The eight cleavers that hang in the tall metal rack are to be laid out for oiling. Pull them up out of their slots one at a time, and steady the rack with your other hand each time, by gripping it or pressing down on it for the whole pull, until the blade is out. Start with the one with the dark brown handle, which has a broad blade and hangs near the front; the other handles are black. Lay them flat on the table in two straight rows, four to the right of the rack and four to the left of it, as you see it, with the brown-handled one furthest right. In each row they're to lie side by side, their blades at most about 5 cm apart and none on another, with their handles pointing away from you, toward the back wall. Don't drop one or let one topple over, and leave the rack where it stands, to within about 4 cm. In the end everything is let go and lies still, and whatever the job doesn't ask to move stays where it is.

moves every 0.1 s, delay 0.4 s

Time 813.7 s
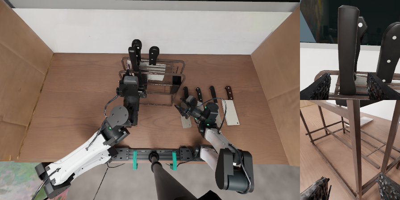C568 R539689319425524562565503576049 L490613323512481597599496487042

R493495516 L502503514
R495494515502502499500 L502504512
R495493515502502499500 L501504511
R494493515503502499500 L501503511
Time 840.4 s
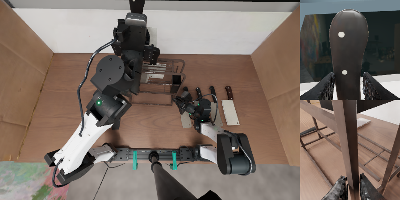C568 R534690327428524565567502574012 L496567333517473595598509485033

R500502499 L502499501
R500502499 L501496501
R500502499 L501493501
R500502499 L503494504
R499502499 L507498507
R499502499 L510502510497500503490
R500502499500499500529 L510506511497500503490
R500502499500500500529 L509508510498500503490
R499498500503499498520 L508509509498500503490
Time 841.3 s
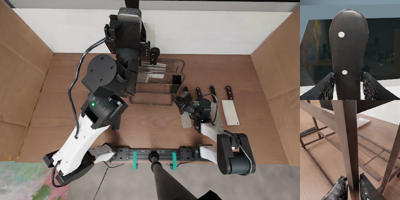C568 R534690327428524565567502574012 L493562331516470594599506485033

R499482508512497496500 L508509508498500503490
R500481509513498495500 L508509508498500503490
R499481509513497495500 L508509508497500503490
R509477499512497496500 L508509508498500503490
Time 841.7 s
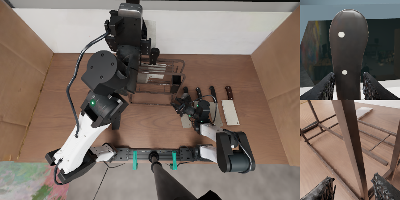C568 R534695324428529563568514572039 L494561331516471594599507485033

R520477487509498497500 L506507507
R524479479506498499500 L503504503
R518475479506496500500
R513472481505495501500
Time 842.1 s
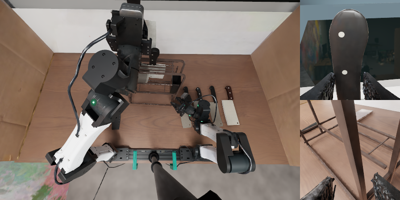C568 R534693325428527564568510573039 L495562332516472594599508485033

R510466485506495502500
R507456492509495502500
R504453496508495503500
R503453498507495504500
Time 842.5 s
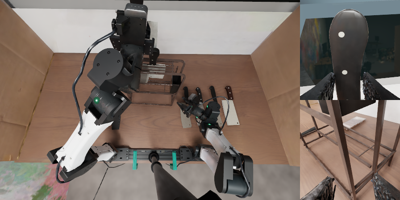C568 R542686321430525567570506572039 L496563333517473595598509485033

R503453498506496504500
R503454498504497505500
R503454498504497505500
R504455498503497506500
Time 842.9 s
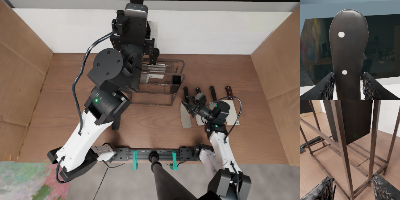C568 R546672318428518567568502573039 L496563333517473595598509485033

R504456498502497506500
R503456498502497506500 L498499499
R500456499502497506500 L499499499
R499456501501496506500 L499499499
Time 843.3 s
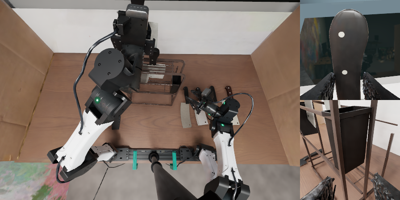C568 R547657319426510566567498575039 L496563333517473595598510485033

R498455502501496506500 L498498499
R495456505501494506500 L498498499
R492459506500493506500 L499498499
R490461507499492507500 L499498499
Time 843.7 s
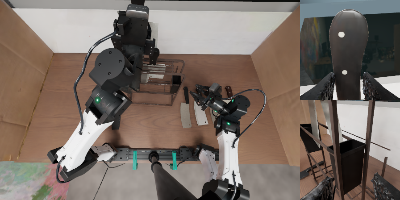C568 R548642318424503565565496576039 L496564333517473595598510485033

R484462508499491506500 L499498498
R480463509498489506500 L499498499
R479464510499489506500 L499498499
R477466511499488505500 L499498499
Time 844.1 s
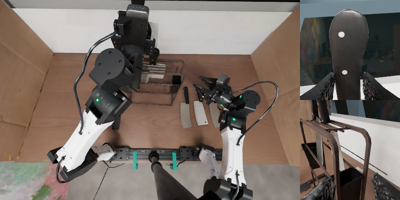C568 R547626320421496561561493579039 L496564333517473595598510485033

R474469513497487505500 L499498499
R474472513498488504500 L499499499
R473473513498488504500 L498498499
R471473513499487504500 L499499499
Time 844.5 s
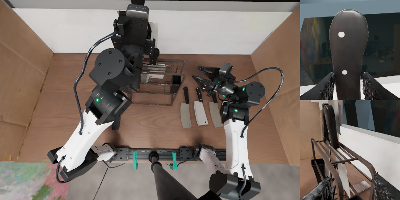C568 R542613322415491551552492585039 L496564333517473595598510485033

R472475514499488504500 L499498499
R472476515497487503500 L499499499
R472476515497487503500 L499499499
R473477514498488503500 L499498499
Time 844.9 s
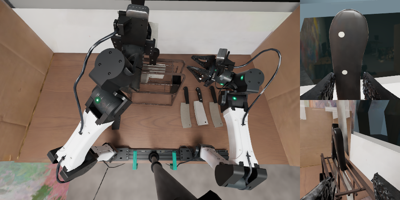C568 R534602324408487538539491592039 L496564333517473595598510485033

R480486510497492502500 L499499499
R483490509497493502500 L499499499
R484489509498493502500 L499499499
R484490510497493502500 L499499499
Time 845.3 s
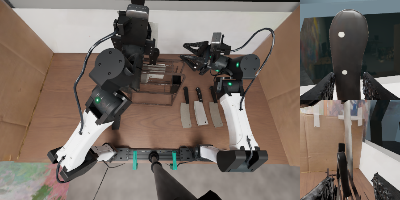C568 R525592328404484524526489596039 L496564333517473595598510485033

R486494511496494501500
R488496509496495501500 L499499499
R489496507497496501500
R490496507498497501500
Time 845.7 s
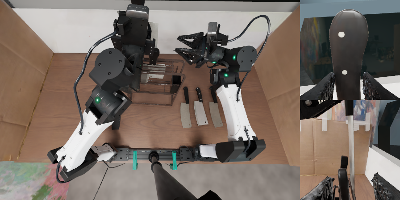C568 R521587329403482516518488598039 L496564333517473595598510485033

R490497508498497501500
R490497509498497502500
R490499509497497502500
R492501508496498501500
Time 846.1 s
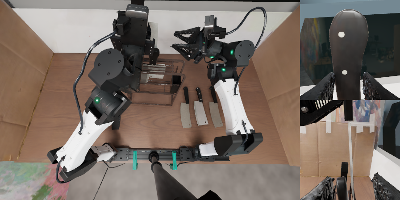C568 R518584330402482512514489598039 L496563333517473595598510485033

R494502507497499501500
R496502506
R496504507497499501500
R496504507497499501500
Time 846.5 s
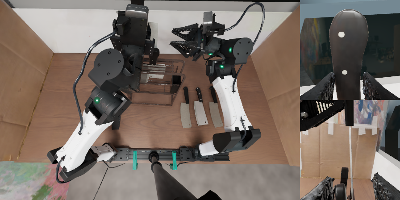C568 R516582331402481509511488599039 L496563333517473595598509485033

R496504507497499501500
R496504507
R497501504
R499498501
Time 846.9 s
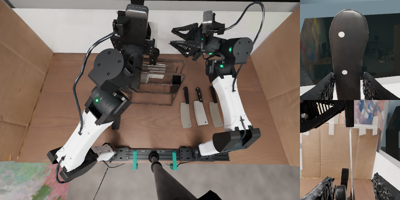C568 R516582331402481508511488599039 L496563333517473595598509485033

R500497500
R500498500
hold
hold
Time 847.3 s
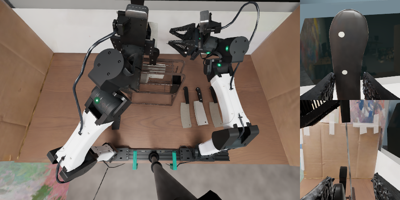C568 R515583332402481508509491599039 L496563333517473595598509485033

hold
R488498499501498499487
R476496498502496499487
R479497498503497499493
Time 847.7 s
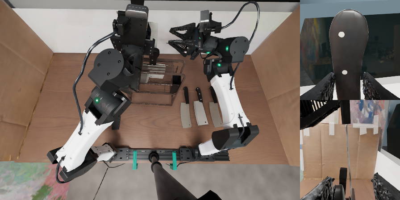C568 R515583332402481508510491599039 L496563333517473595598509485033

R481499501504499500500
R482499504503501500500
R484499504503501500500
R487499504504501500500
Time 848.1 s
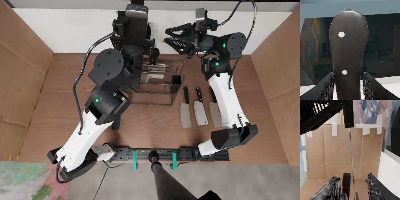C568 R510581331402481505506492599027 L496563333517473595598509485033

R489499504504502500500
R488500504
R489501504
R493501504
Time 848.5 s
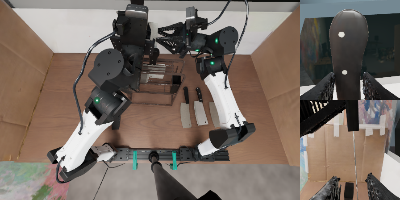C568 R504581331402481503505491600027 L496563333517473595598509485033

R494502504
R493502503
R494502503
R494502503
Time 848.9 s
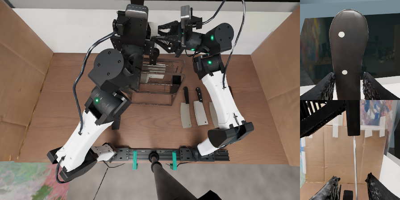C568 R501580331402481503506490599027 L496563333517473595598509485033

R494502503
R495503503500500499491
R497504503500500499491
R499504503
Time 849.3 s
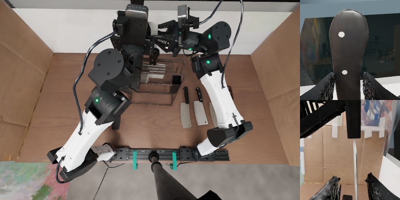C568 R499579331402481504506489599027 L496563333517473595598509485033

R499504502
R499504502
R499504502
R499503502500500499494
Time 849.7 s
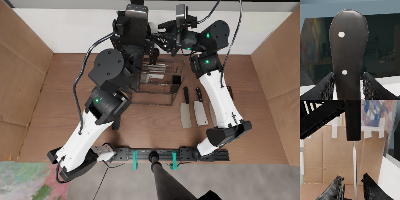C568 R497579331402480504506489599019 L496563333517473595598509485033

R500502501500500499494
hold
hold
hold
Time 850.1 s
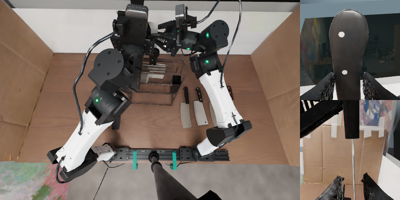C568 R497580332402481504506489599017 L496563333517473595598509485033

hold
hold
hold
hold
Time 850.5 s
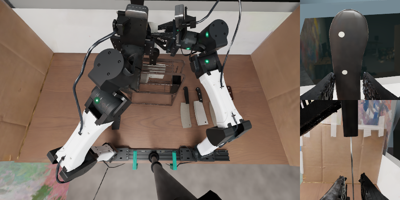C568 R497580332402481505507489599013 L496563333517473595598509485033

hold
hold
R500500499500499500487
R500500499500499500487
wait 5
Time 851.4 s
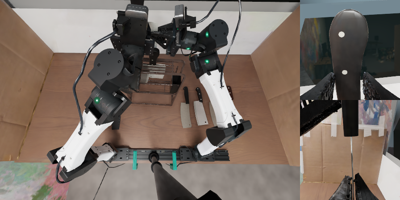C568 R497580332402482504506489599002 L496563333517473595598509485033

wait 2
L500500500500500500516
L500500500500500500516
L500500500499500500514
R501497501 L501502501
R502495501501503501498 L501504502
